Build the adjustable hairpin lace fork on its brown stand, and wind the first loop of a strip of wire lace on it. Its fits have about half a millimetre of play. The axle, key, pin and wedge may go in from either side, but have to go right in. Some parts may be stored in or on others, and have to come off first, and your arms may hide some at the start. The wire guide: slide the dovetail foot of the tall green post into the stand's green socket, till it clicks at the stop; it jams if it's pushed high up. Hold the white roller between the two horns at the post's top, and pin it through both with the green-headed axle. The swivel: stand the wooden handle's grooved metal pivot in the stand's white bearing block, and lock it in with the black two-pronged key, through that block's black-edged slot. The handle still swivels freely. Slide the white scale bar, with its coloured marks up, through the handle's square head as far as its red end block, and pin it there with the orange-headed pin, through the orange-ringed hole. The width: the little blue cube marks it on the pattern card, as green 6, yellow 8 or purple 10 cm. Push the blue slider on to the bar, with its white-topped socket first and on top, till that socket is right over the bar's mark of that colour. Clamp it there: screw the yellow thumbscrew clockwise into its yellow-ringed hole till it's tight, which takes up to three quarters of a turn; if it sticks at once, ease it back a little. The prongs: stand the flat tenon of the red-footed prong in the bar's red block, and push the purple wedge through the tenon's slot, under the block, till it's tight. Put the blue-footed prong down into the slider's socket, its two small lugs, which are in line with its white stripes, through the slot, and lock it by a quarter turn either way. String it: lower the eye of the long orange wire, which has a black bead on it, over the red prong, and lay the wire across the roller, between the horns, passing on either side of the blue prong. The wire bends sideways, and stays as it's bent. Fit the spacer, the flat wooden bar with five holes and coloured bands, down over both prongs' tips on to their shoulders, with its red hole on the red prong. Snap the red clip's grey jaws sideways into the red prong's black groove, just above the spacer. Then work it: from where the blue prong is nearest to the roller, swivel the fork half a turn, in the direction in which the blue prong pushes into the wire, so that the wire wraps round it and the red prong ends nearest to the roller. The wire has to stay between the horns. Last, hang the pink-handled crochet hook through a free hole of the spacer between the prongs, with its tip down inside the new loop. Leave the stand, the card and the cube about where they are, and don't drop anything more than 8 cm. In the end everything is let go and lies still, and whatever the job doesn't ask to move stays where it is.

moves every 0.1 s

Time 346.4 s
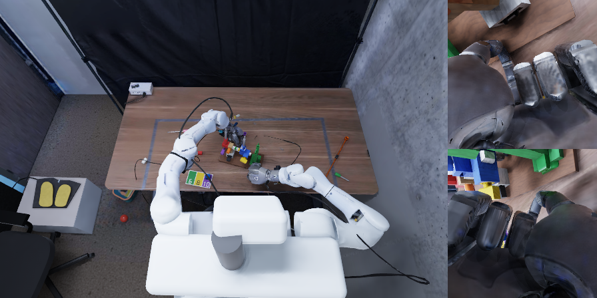C561 R535815389498571570600507496000e630742301 L517824427500574433516566573000e457723368

R499504504 L499502497
R499502502 L499502497
L499502497
L499502497
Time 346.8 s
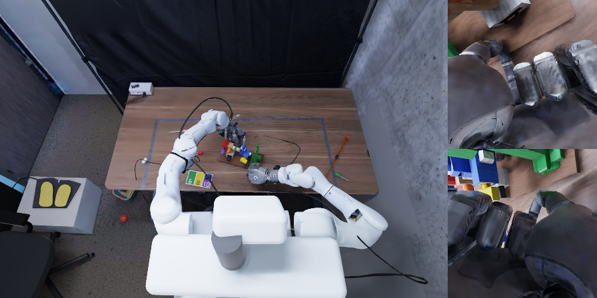C561 R535816390498571570600507496000e629744302 L517824427500574433516566573000e457723368

L499502497
L499502497
L499502497
L499502497
L499502497
R500508505 L499502497
R500514510 L499502497
R499513509 L499502497
R499509508 L499502497
